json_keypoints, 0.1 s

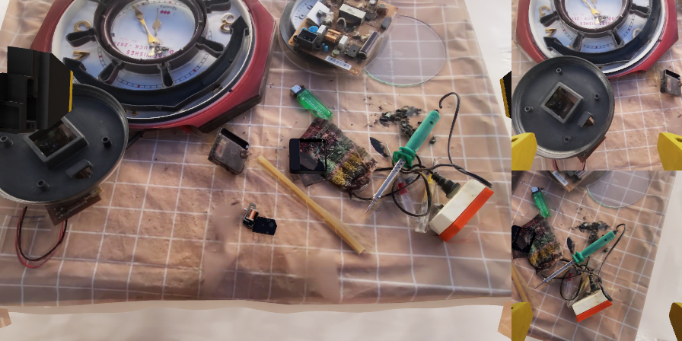R 295 -264 259, 51 16 -84, 32 -95 2, 92. L 266 244 269, 60 -6 -80, -12 -99 -2, 79. Camera 47 5 550, 44 4 -90, 5 -100 -2
{"right": {"points": [233.5, -283.4, 359.7, 277.0, -211.3, 257.5, 313.3, -317.1, 259.7]}, "left": {"points": [194.8, 251.4, 364.8, 260.2, 195.2, 267.8, 272.2, 293.3, 269.4]}}

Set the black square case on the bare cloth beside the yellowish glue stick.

{"right": {"points": [236.2, -265.3, 347.1, 272.1, -184.5, 249.6, 325.3, -278.4, 251.1]}, "left": {"points": [182.7, 226.4, 346.3, 252.6, 171.2, 253.3, 264.2, 263.6, 253.9]}}
